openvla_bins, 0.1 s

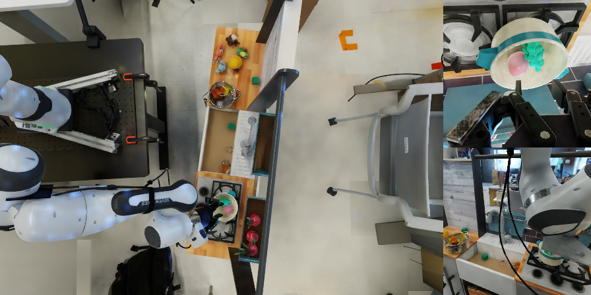R -7 260 948, 57 0 82, 10 -99 -8, 42. Camera 1092, 0 -4 -100

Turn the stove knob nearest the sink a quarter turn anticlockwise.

125 126 128 131 125 140 121
